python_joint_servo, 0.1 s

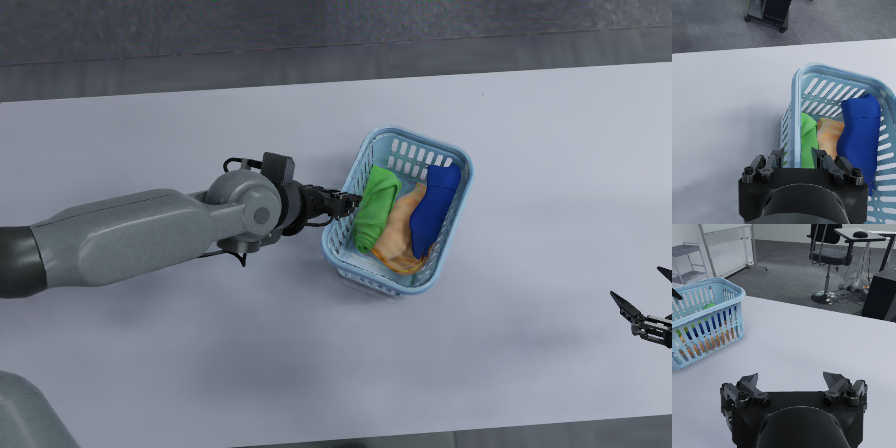R joints 84 -74 -86 117 4 -29 -78, 303 -449 181, 77 30 -57, 38 -93 2, 89. L joints 148 52 -89 -103 -127 14 -21, 495 -10 132, 36 -53 -77, -42 -83 37, 40. Camera 146 36 1025, 32 -2 -95, -6 -100 0
right.servo_j([1.462, -1.297, -1.497, 2.043, 0.077, -0.509, -1.360])
right.gripper.move(0.089)
left.servo_j([2.589, 0.905, -1.553, -1.790, -2.213, 0.240, -0.361])
left.gripper.move(0.040)

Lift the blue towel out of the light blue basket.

left.servo_j([2.494, 0.828, -1.571, -1.890, -2.265, 0.302, -0.400])
left.gripper.move(0.041)
